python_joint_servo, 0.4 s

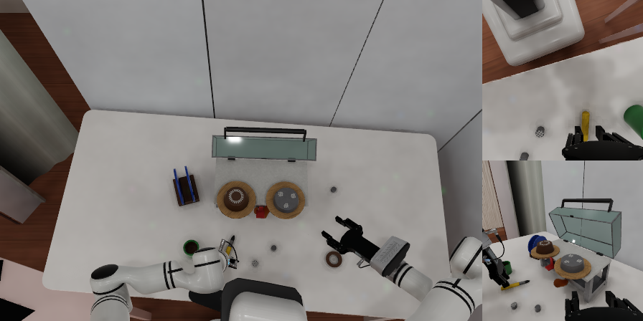R joints 46 69 -48 85 -87 -81 -7, 320 -226 151, 64 64 -43, 71 -71 0, 50. L joints -37 -111 -38 -101 -25 85 -59, 260 69 42, 24 -9 -97, 35 94 0, 29. Camera 35 32 1284, 39 -1 -92, 0 -100 1
right.servo_j([0.803, 1.212, -0.845, 1.479, -1.510, -1.418, -0.117])
right.gripper.move(0.050)
left.servo_j([-0.639, -1.945, -0.655, -1.766, -0.437, 1.481, -1.038])
left.gripper.move(0.029)

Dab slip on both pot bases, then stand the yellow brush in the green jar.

right.gripper.move(0.051)
left.servo_j([-0.635, -1.949, -0.639, -1.720, -0.429, 1.436, -1.033])
